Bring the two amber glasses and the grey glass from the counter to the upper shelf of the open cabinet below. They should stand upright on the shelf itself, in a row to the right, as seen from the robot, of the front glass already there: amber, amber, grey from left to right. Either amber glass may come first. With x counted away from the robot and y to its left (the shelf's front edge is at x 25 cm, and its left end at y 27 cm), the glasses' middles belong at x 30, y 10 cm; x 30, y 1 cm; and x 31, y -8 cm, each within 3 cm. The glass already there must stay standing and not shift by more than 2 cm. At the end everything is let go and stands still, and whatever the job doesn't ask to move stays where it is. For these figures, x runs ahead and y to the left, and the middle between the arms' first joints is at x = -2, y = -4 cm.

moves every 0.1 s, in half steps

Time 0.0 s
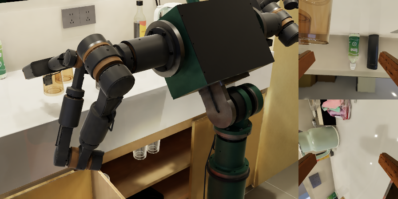C524 R600594671451564560540577450072e703581645 L398610558443539572423503437072e435659494

L497498500507500496500
L491498497513500493500
L486498492525500480500e508514436
L480496489537502469500e521518420
L480492475539506465500
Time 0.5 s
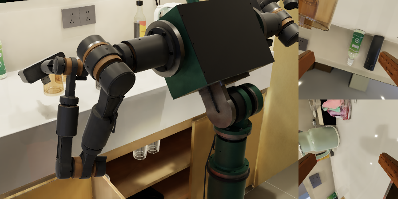C524 R600594671451564560540577450072e703581645 L396608557452530582424532444072e438662484

L482490466540510455500
L489480459534512458500
L499478452525512463500e475496457
L510472440512514467500e441480441
L520470433504516473500
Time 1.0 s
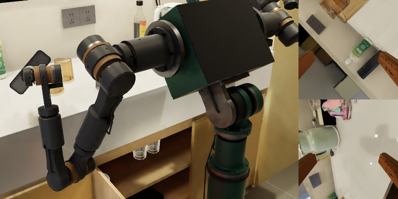C524 R600594671451564560540577450072e703581645 L399602545477524594437570467072e432659472

L528460433494514478500
L535458434485516478500
L537454444475514474500
L537452455468508467500
L528460479463498451500
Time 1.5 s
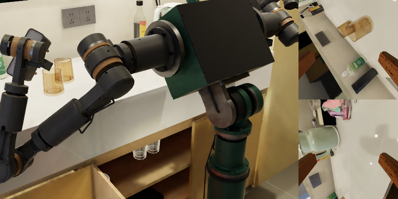C524 R600594671451564560540577450072e703581645 L412592531501547588458580458072e404632447

L520466500460488437500
L505484518464474430500
L488500536470462427500
L483514547475456424500
L474520553478450421500
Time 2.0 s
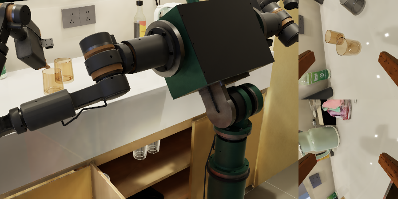C524 R600594671451564560540577450072e703581645 L413592540520564575534567434072e394603435

L472532559480448423500
L470536563481446424500
L470540563484452432500
L470542560487456441500
L473538552490462455500
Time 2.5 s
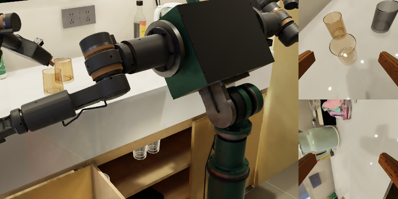C524 R600594671451564560540577450072e703581645 L406601557526559576590515458072e392605441

L477534544495468468500
L484524529498480479500
L489516514498490490500
L492506509500494497500
L494502503
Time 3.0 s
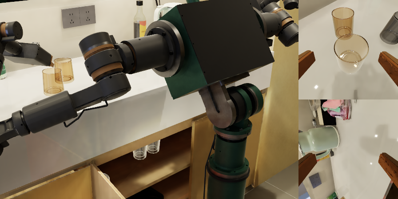C524 R600594671451564560540577450072e703581645 L403605562524557579596501471072e392607442

L494500500
L497500500
L496500502
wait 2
Le500474483
Le499448469
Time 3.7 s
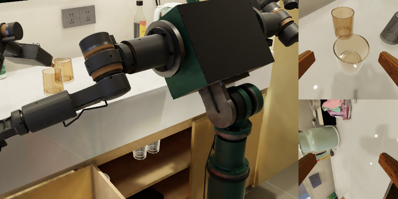C524 R600594671451564560540577450072e703581645 L403606563524557579596500471072e392603440

L497500497e501440467
Le503434467
L494498497e506426464
L491494497e510418463
L487492496503494497500
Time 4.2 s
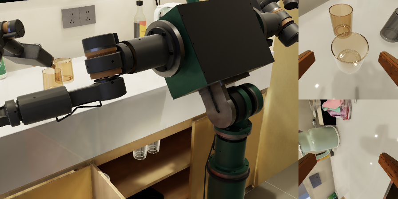C524 R600594671451564560540577450072e703581645 L404607563524559577595501470072e392591436

L490490496504494496500
L494496497e508466480
L496498499e507470484
L493500499
L499504499
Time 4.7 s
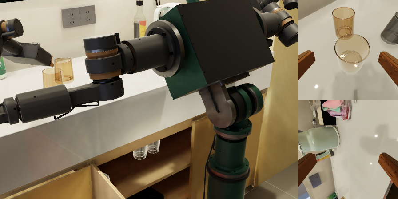C524 R600594671451564560540577450072e703581645 L403606563523558578596501472072e393588433

hold
hold
hold
hold
hold
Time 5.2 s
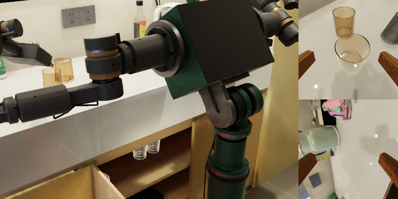C524 R600594671451564560540577450072e703581645 L403606563523557579596500472072e393587433

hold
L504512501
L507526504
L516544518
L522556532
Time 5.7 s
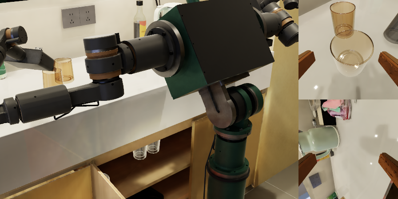C524 R600594671451564560540577450072e703581645 L405612566522557579596501472072e392587434

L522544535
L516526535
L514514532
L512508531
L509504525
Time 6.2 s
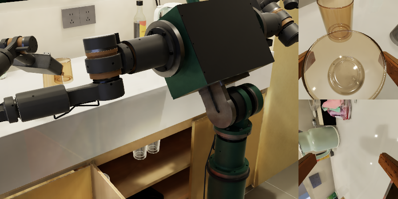C524 R600594671451564560540577450072e703581645 L409618574523557579596500472072e388589442

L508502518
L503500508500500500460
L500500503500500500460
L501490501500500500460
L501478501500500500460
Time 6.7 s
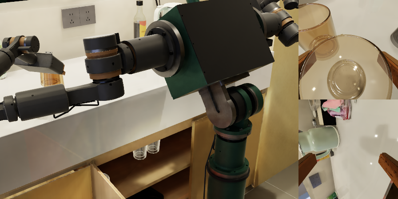C524 R600594671451564560540577450072e703581645 L409617576523558578596500472069e387589444

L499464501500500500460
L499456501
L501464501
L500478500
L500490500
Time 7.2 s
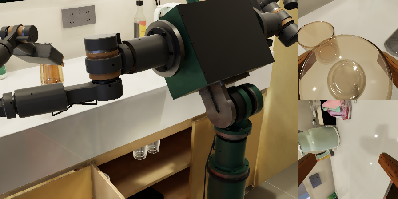C524 R600594671451564560540577450072e703581645 L409609576523558578596500472069e386588446

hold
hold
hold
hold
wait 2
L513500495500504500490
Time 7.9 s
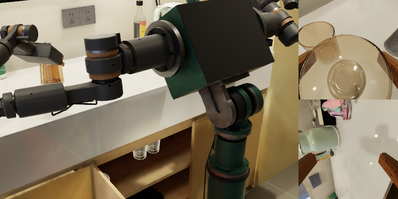C524 R600594671451564560540577450072e703581645 L410609576524558578596500471069e386588446

L525498488500508500490
L556494473500514500490
L580490463500520500490
L598488452500524500490
L610486445501528501490
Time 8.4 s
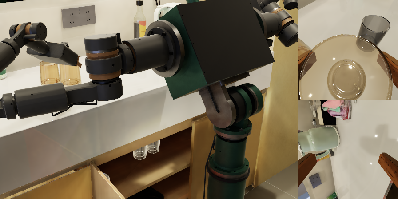C524 R600594671451564560540577450072e703581645 L430607566538558572589499454069e388588443

L612490443501530501490
L612492443500530500490
L615500446500534500490
L613508448500536500490
L612526449500538500490
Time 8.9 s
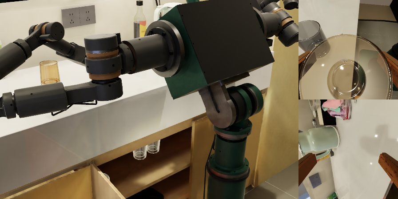C524 R600594671451564560540577450072e703581645 L462607551558558557570500428069e387589445

L612540452501540501490
L608558459500538500490
L602572465499536499490
L591580474499528499490
L582584481499520499490
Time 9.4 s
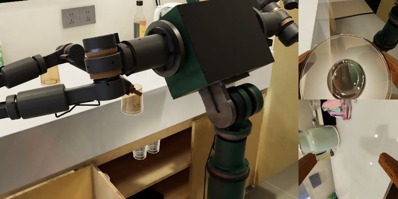C524 R600594671451564560540577450072e703581645 L488625543572558538545502411069e384597460

L566578488497510497490
L552568494e522584529
L542564499499494499490e534594510
L541560503497488497490
L537560505497484497490
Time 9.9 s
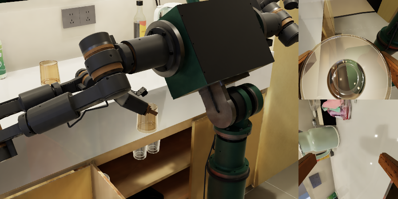C524 R600594671451564560540577450072e703581645 L500643544571557541549502413069e392619465

L533560509499480499490
L530560509497476497490
L527558512498470496490
L522560515497464497490e614586426
L520562516497460497490
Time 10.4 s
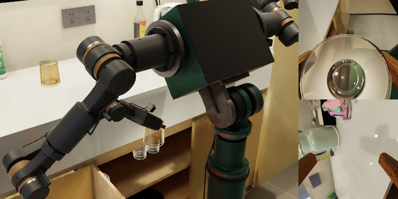C524 R600594671451564560540577450072e703581645 L505659550555558560573502431069e416642452

L519564521498456496490
L515570522497452497490
L508580524497446497490
L503588525498442496490
L495604526497442497490
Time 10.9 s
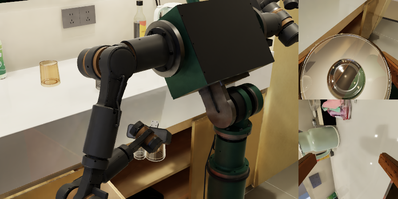C524 R600594671451564560540577450072e703581645 L504681559519557580597501477069e455651434

L485612530497440497490
L475618532497442497490
L467616535499446499490
L457610542499448501490
L452606545500450500490e560532588
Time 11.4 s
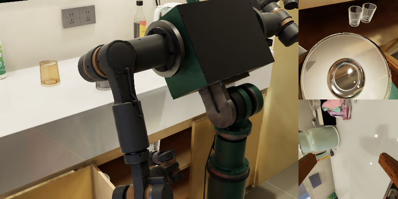C524 R600594671451564560540577450072e703581645 L495712568475558578595499530069e487654441

L442598550500452500490
L432590554499452501490
L422566553501456501490
L414546550501460501490e494524605
L422522542501468501490e486518581
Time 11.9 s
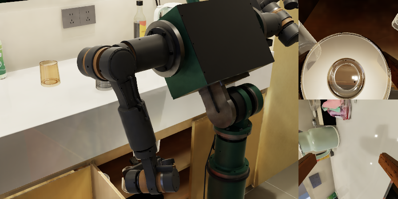C524 R600594671451564560540577450072e703581645 L473732580445558560574500568069e492661468

L434506534501478501490
L458506524500488500490
L476510516500494500490
L487510507
L496510504
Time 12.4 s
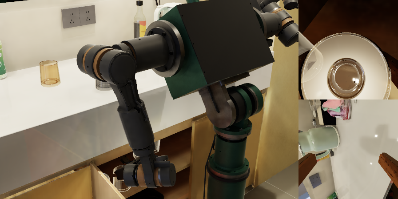C524 R600594671451564560540577450072e703581645 L465735585440558555567500574069e490663477

L499506501
hold
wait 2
L500502500
L500504500
L500504500
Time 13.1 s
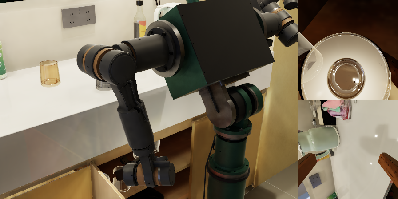C524 R600594671451564560540577450072e703581645 L465736585439557555567500574069e490663477

L500504500
L500500500
hold
hold
hold
L500502500500500500514
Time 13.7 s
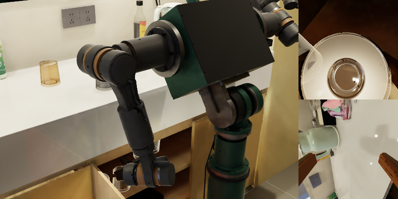C524 R600594671451564560540577450072e703581645 L465736585439557555567500574070e490663477

hold
L507496496
L512494490
L526490475
L539484465
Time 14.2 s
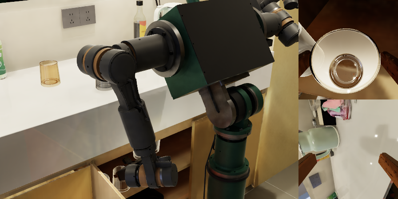C524 R600594671451564560540577450072e703581645 L469734582439557555567500575074e492662473

L554474452500510500500
L564462445500518500500
L568442443500534500500
L571420446500548500500e449480380
L565410446500552500500e428476384
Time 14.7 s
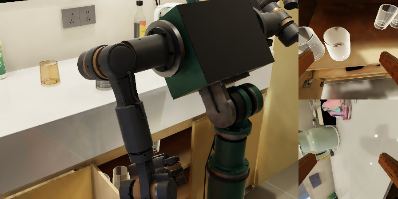C524 R600594671451564560540577450072e703581645 L486716569458556571586500550074e487657449

L561404453503558500500
L554400458504556501500
L549396461506556503500
L542388471511554500500e398474450
L533386477513552498500e383480475
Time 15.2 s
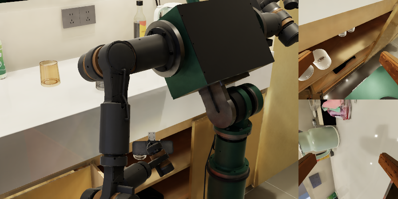C524 R600594671451564560540577450072e703581645 L501687560502550586600499498074e464649429

L526384484514552500500
L520380488516550498500
L515380490516548498500
L512378490517548497500
L508380491514546494500
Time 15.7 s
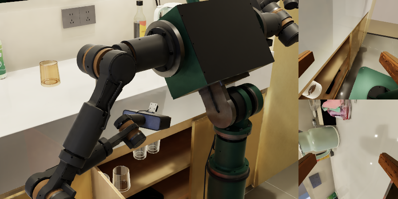C524 R600594671451564560540577450072e703581645 L507653556546537581587498451074e429643438

L500382494511542497500
L484400502507536501500
L472416506503530503500
L454436517499520507500e394412579
L438450524495512511500e410394560
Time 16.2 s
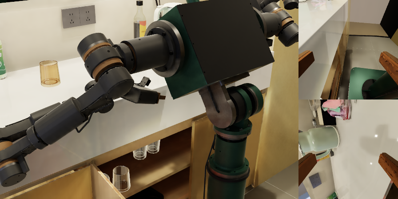C524 R600594671451564560540577450072e703581645 L502631556568537564569497428074e397625460

L421460527493502513500
L406468529493494516500
L389476524490486516500
L373474523490478516500
L369474519490472513500
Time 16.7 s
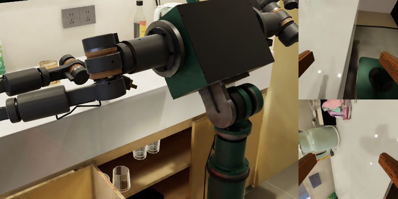C524 R600594671451564560540577450072e703581645 L475624561556551566577499436074e384595456

L370474517492470512500
L370476520493470507500
L373474523496472504500e516484454
L375474530496474504500e511494471
L381476536497476503500
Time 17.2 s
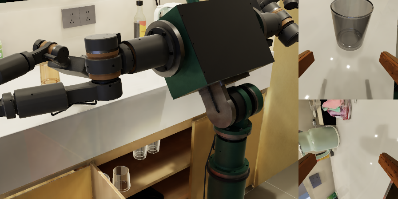C524 R600594671451564560540577450072e703581645 L441618567535558573591500458074e387586444

L384472541500480500500
L384472544500482500500
L385472548501482501500
L387470550503484500500
L398474544501488499500
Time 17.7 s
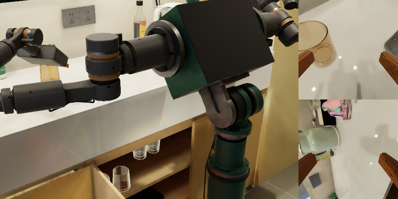C524 R600594671451564560540577450072e703581645 L410611580522558578596500473074e385584448

L410476539501488499500
L427480530503490500500
L444486521501492501500
L462490514
L475492509
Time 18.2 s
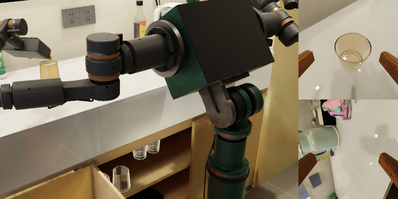C524 R600594671451564560540577450072e703581645 L394606586517557580598500479074e383583453

L487496505
hold
hold
hold
L510508496
L522514491
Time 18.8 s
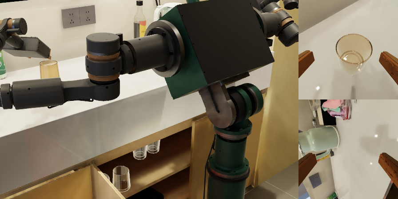C524 R600594671451564560540577450072e703581645 L395607586517557581598501479074e383583454

L524540509
L522564529
L519552538
L512528542
L509514539
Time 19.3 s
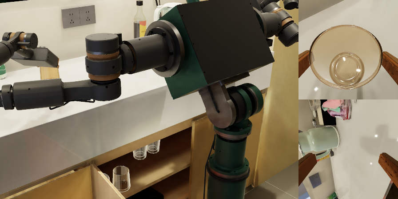C524 R600594671451564560540577450072e703581645 L399617594517557580598500479074e382585460

L509506534
L506504525
L505502521
L503500511500498500460
L502500504500498500460
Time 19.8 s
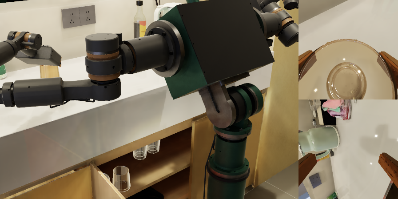C524 R600594671451564560540577450072e703581645 L400618600516557580598500480069e380585465

L500490500500500500460
L500478500500500500460
L500464500500500500460
L500454500
L499464501
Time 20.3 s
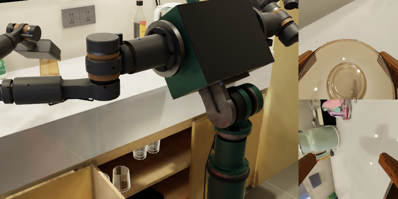C524 R600594671451564560540577450072e703581645 L400611599516558580598500480069e380583466

L500478503
L499490501
hold
hold
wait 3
L511500491500502500490
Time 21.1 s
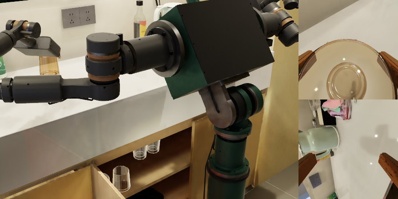C524 R600594671451564560540577450072e703581645 L401609599516558580598500480069e380582466

L522498482500506500490
L544494465500510500490
L562492449501514499490
L579490434500520500490
L590490426500520500490
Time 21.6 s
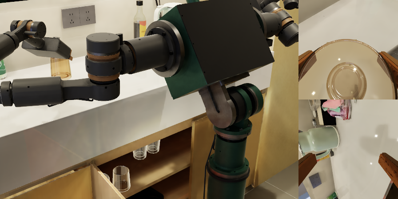C524 R600594671451564560540577450072e703581645 L418607586528557577594500466069e382582457

L596488425500522500490
L596490425500522500490
L597492427500522500490
L597494427500524500490
L600498430500526500490
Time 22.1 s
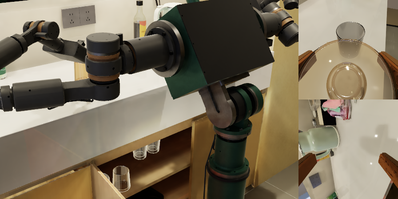C524 R600594671451564560540577450072e703581645 L445605566545558568584499446069e385583448

L602504431500528500490
L602514437500532500490
L602522439500536500490
L603536444500538500490
L603546449500538500490
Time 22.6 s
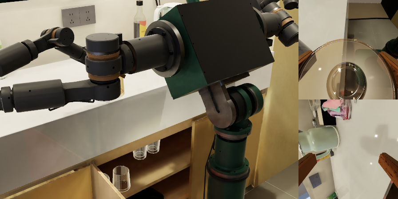C524 R600594671451564560540577450072e703581645 L473611549564557551562501421069e385586450

L599562456499536499490
L594576462499534499490
L577580471499524499490e495562564
L563578480499514499490e505578549
L552574486497506497490
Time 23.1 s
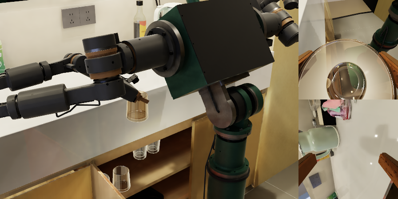C524 R600594671451564560540577450072e703581645 L493631543573558537543503410069e383599465

L544568492
L537566499497494497490
L534566502497490497490
L531566505497484497490
L530562509497478497490e570606461
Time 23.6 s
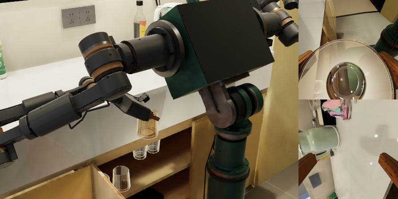C524 R600594671451564560540577450072e703581645 L501649545569557544552502415069e394622463

L530560512497474497490e585606451
L530558518497470497490
L527562521496464496490
L526564525498460496490
L525572529498454496490
